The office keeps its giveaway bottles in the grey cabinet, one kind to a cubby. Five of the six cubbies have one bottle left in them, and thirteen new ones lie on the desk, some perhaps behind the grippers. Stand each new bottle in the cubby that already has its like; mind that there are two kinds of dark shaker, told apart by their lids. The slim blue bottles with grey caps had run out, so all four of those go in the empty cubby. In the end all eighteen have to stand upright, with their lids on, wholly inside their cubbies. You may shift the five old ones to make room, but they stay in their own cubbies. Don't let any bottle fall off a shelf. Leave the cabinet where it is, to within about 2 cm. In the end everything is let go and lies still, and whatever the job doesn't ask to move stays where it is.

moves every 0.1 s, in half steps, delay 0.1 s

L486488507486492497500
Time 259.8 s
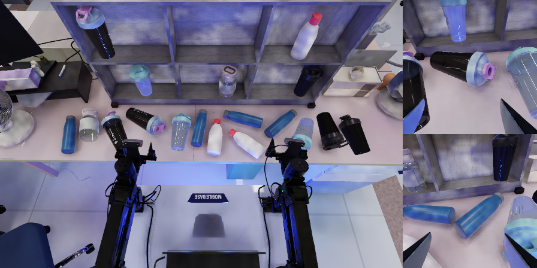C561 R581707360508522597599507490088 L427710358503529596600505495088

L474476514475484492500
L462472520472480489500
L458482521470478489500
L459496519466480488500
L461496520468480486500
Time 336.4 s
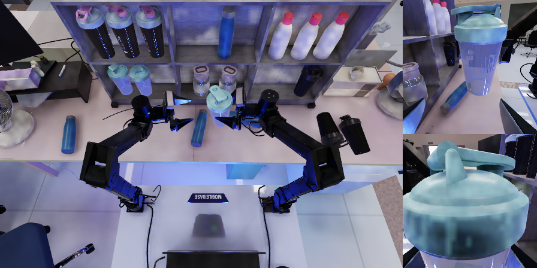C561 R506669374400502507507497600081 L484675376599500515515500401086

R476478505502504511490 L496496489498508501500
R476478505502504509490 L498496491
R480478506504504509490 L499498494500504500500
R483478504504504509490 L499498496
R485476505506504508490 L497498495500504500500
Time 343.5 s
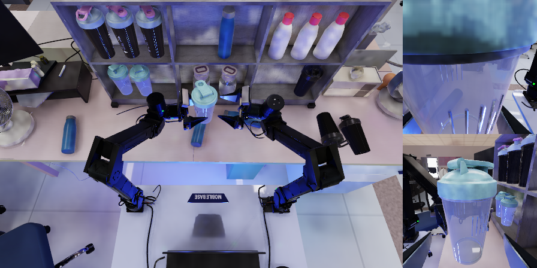C561 R510665374401494510511499599087 L497673375600500509509497400074

R525522506496502483500 L456514514502478500490
R519520508496504481500 L458518523502472500490
R517518508499504479500 L459520527502468500490
R517520508499504479500 L460522530502468499490
R517522508499504479500 L462522532504468499490
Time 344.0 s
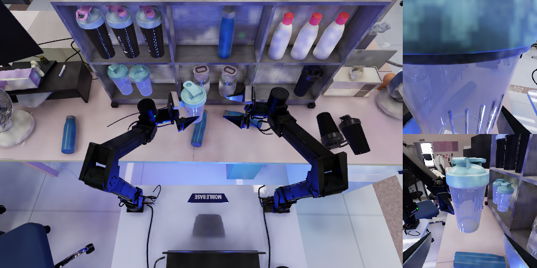C561 R515669375401508513513500599087 L488678379596501528528497404074

R518524510497504477500 L462520532504468499490
R518526510498504475500 L462522532502468500490
R520534513497506470500 L462522532502468500490
R522540513495506468500 L462522532504468499490
R525544518494506464500 L462522532504468499490
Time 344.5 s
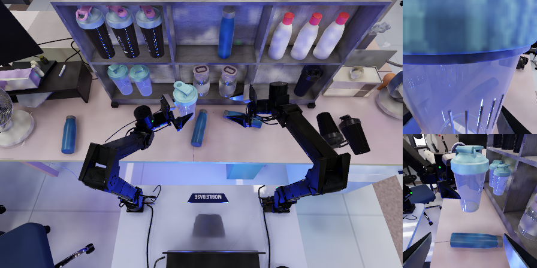C561 R519674378405527516516499599087 L479683386586501551551497414074

R526546519493506459500 L459524534502466499490
R526550519492508455500 L459522534502466499490
R529550517492508455500 L459522534502466500490
R527548517492506455500 L459524534504468501490
R527548517492506455500 L459524534504468501490
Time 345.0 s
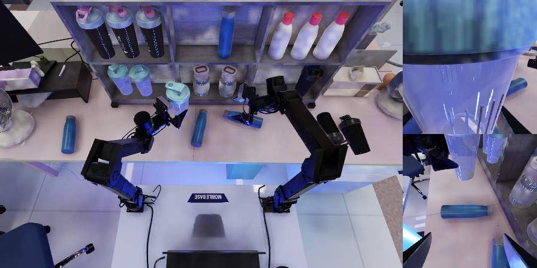C561 R525684384420556519521498598087 L471690394571501571571498429074

R527546517492506455500 L460524532504468499490
R529546517492506457500 L458520531504466499490
R529546517492506457500 L458520529504468499490
R531546517492506455500 L460520530504468501490
R531544517492508455500 L460520530504468501490
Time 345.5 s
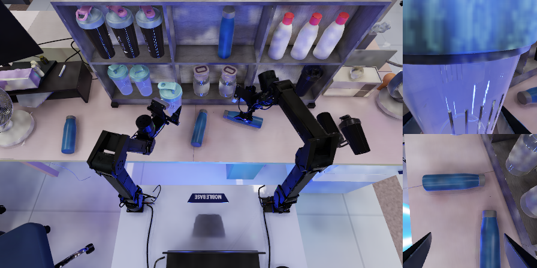C561 R531694389444581519525494597087 L462696402551501586586498449074

R531544517492508455500 L460520530504468501490
R531544516492508457500 L460518530504468499490
R531544516492508457500 L460516530506468499490
R531542516492508457500 L461514528506470499490
R527536515493508461500 L464512524506474499490
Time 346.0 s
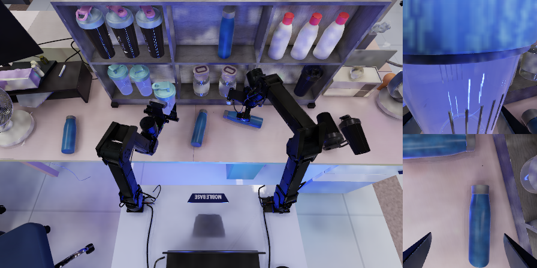C561 R537704395476596517527490596087 L454704409528502596596498472074

R523526507493506470500 L473506518504480501490
R521520505495504478500 L480502514504486501490
R518518504496504483500 L483502510504490501490
R516516504495502486500 L486504507504492501490
R512514501494502488500 L488500507504494501490
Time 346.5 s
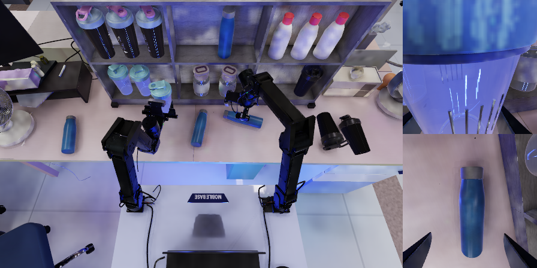C561 R541710398496599515528487595087 L449707413516502599599499484074

R512510501496502489500 L488498507504494501490
R512512501496502489500 L486500507504494501490
R510512500496502489500 L486502505504494501490
R509508498496502491500 L489498504504494501490
R507504496497500493500 L494494501
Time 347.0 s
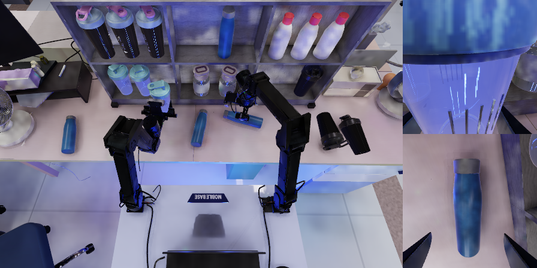C561 R543713400503599514529486595087 L447708415512501599599499488074

R505500495 L496494499
R503498495 L498494500
R503500495 L498496500
R504500493
R503500495
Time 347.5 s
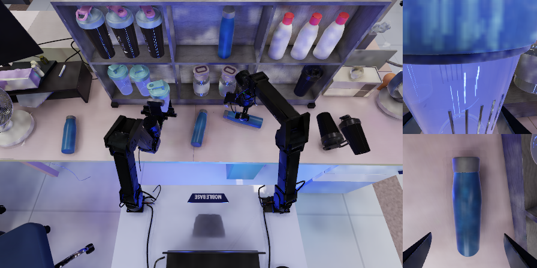C561 R544714400505599514529486595087 L446708415511500599599500489074

R501500496
hold
hold
hold
hold
R503516503500500500487 L500498525500504500490
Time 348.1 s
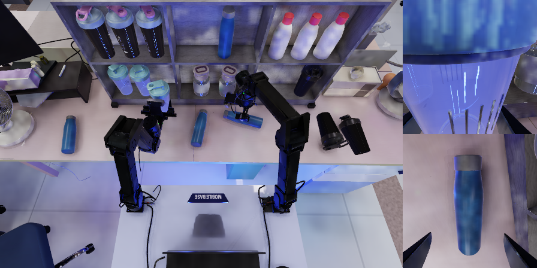C561 R544714399505599513529486595087 L446707415511499599599500489074

R505532503500498500487 L500498551500508500490
R504544507500498500492 L503500566500508502490
R504544511 L507506567498506501490
R501546513 L507506567496504501490
R504544511 L504504563
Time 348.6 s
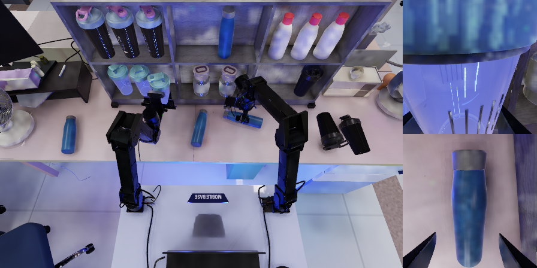C561 R545721400506599512527487595075 L446707427513498599599500487074

R502530509 L503504540
R503526507 L504508534
R501526506 L506506534
R501528506 L504504534
R501522504 L503502523
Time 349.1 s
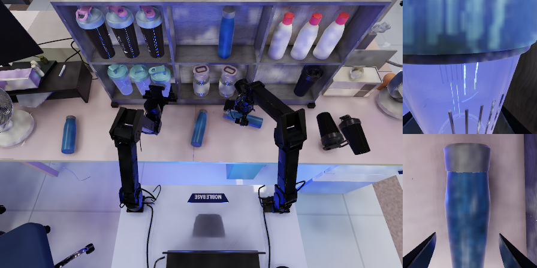C561 R545728401506599513527486595075 L446708438513499599599500487074

R501518504 L504506517
R501518504 L505508515
R503518505 L505510515
R503518505 L503508515
R501518504 L503506515
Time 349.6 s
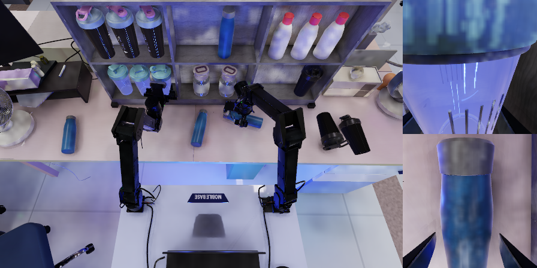C561 R545732402506599513527486595075 L446709441513500599599500487074

R501518502 L503506515
R500514502 L504504511
R500508502 L505502505
R500504502 L503498503
L503498503
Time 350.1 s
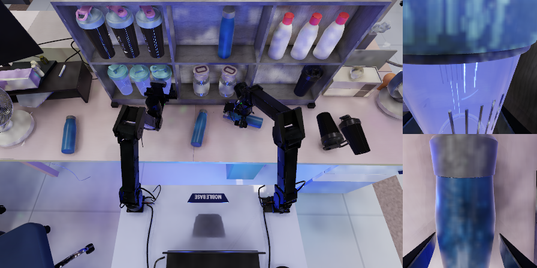C561 R545734402506599513527486595075 L446711444513500599599500487074

L503498503
L504498501
hold
hold
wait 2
R500502498500500500460 L502498500500502500514
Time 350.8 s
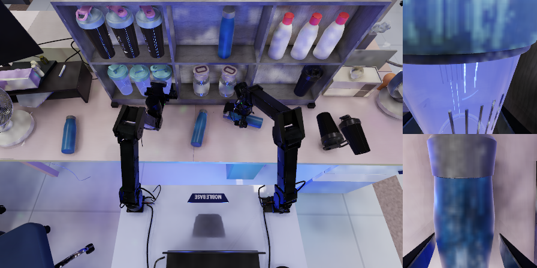C561 R545734402505599513527486595075 L447711444514500599599500486074

R500500498500500500460 L502498500500502500510
R500500500500500500460 L500498500500500500509
R500498500500500500460
R500498500500500500460
R500498500500500500460
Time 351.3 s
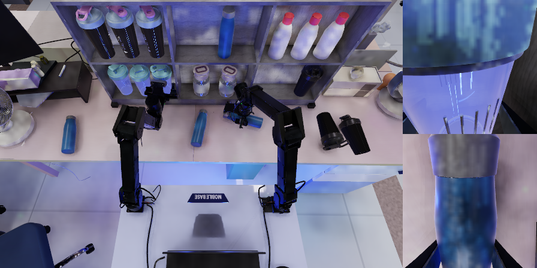C561 R545735402505599513527486595052 L447710444515499599599500485084

R500484500 L495504478
R500468500 L494506457
R498454500503502503490 L491502449
R498446500505502503490 L491498449
R498438501512506509490 L484498447498498500500
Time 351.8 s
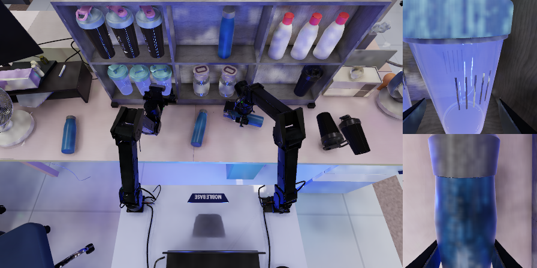C561 R545730402505599512528487595052 L446711436515501599599500485084

R495434505518512512490 L474498445492498500500
R494434507523516516490 L457500449485494501500
R491436510525516518490 L449506453479494501500
R491438510526516520490 L444514458473494502500
R493438513526518520490 L441516462469496501500
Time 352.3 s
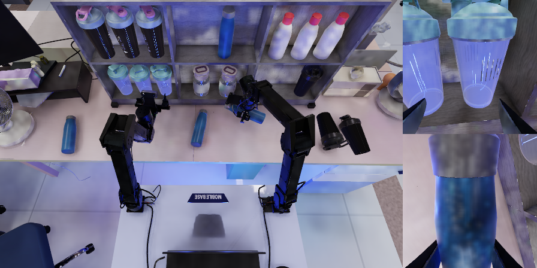C561 R544717402497597526538478590052 L436709424510509599599500490084

R492438515526518520490 L438518465469496501500
R492438515526518519490 L438520465469494501500
R491438514526518520490 L438520465467494501500
R491436514528518521490 L438520465467496501500
R488434516528518521490 L438520467469496501500
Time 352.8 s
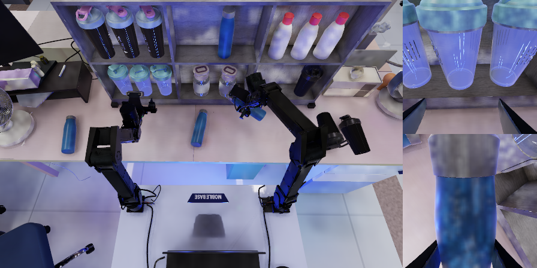C561 R543705404489589543553469579052 L421709416504530595600498496084

R488434516528518521490 L437518469469496503500
R490434516528518521490 L437514469469496503500
R492432517528518521490 L437514469469496501500
R492432517530518519490 L438516467469496501500
R492430517530518519490 L438516467469498501500
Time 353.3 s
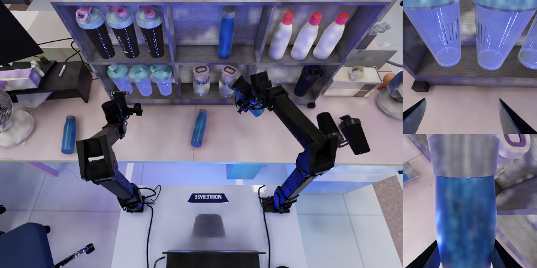C561 R541692406483578560567465565052 L404710409497550587600500503084

R494430517530520521490 L440512467471498499500
R494428517530520521490 L440512467471496499500
R494428517530520521490 L440512467471496499500
R494428517530520521490 L438512467469496499500
R494428517530520521490 L438516465469498499500
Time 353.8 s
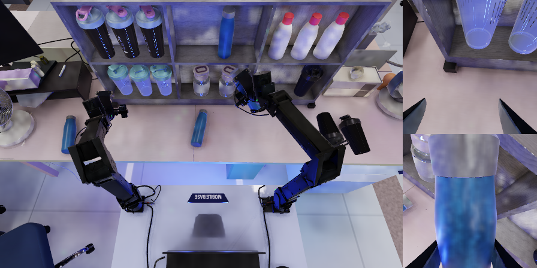C561 R540680408482563575580464549052 L388710403492566575600502509084

R496426518530520521490 L440518466469498499500
R496424516531518524490 L440518466469496499500
R498424516531520524490 L440516466467496499500
R496422516531520524490 L436514465467494499500
R496422516531520524490 L437516463469494499500
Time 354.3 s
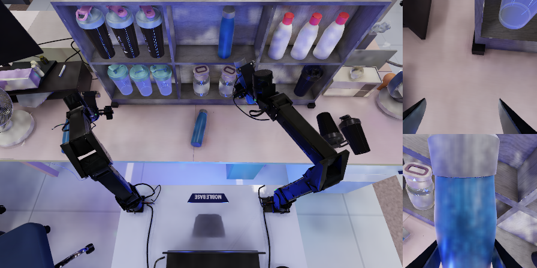C561 R538668411485546587590469532052 L372711396488580559599505513084

R498422516531520524490 L437516461469494499500
R500420516531520524490 L437514461469496499500
R500420516531520524490 L437512463469496499500
R500416516531520524490 L439514461468494497500
R498416518531520524490 L439514461468494497500
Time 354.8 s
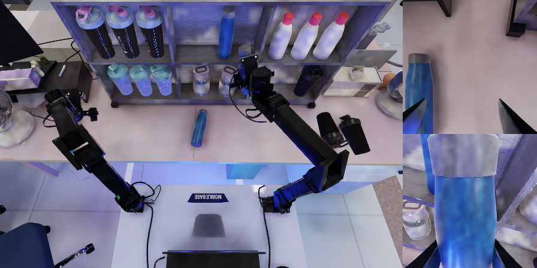C561 R537655414492528596597478515052 L355711390484590541598510518084

R498418516531518524490 L440514459470494497500
R502440511523512518490 L466514469480498497500
R502444509521512517490 L471512473482498498500
R502444511521512517490 L470510479482498496500
R500440510521512517490 L463510475482496498500
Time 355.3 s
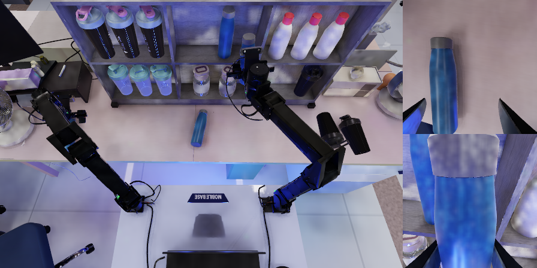C561 R536645417499514599599488503052 L343712384482595526597513520084

R503452505518508512490 L481512477484498496500
R503458503514506509490 L488510483489500495500
R501460502512506509490 L487508485491500496500
R501460502512506509490 L483510484491500496500
R501462502512506509490 L485510484491500496500
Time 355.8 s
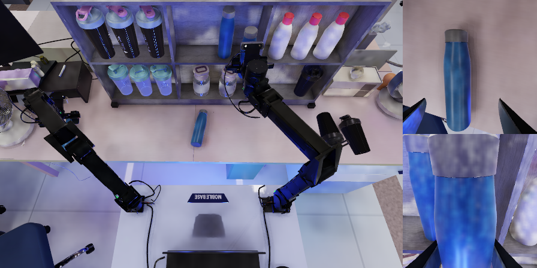C561 R536639419503507600600493498052 L337712381481596519597514521084

R503466503510506509490 L491510486493500496500
R502466500510504509490 L491510486493500496500
R502466500510504509490 L489508487493500496500
R502468500511504507490 L491510488493500496500
R502472500509504506490 L498510489495500497500
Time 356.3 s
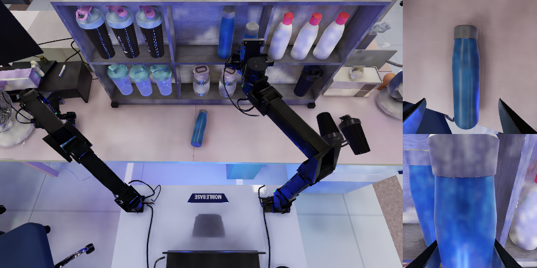C561 R535636420505505600600495496052 L333712380481597517597515521084

R502474499509502506490 L502510492495500497500
R502476499507502506490 L504508493
R502478499507502506490 L504508493
R503480497507502504490 L505510495
R503482497507502504490 L505508495
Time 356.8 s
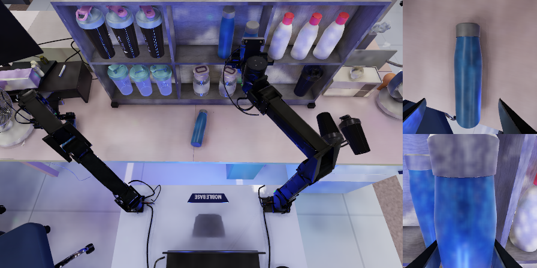C561 R535635420505504600600496495052 L332712379481597516596515521084

R502484499505502503490 L503506495
R500490498 L502504499
R500492498
R500496498
hold
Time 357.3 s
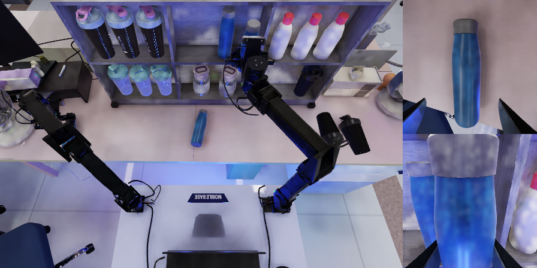C561 R536633420506501600600498494052 L333713379483597514597514521084

hold
R501498521 L498516501500500500490
R501498541 L495532503500498500490
R499504555 L493546504500498500494
R498510559 L490548506
R497508557 L490544508
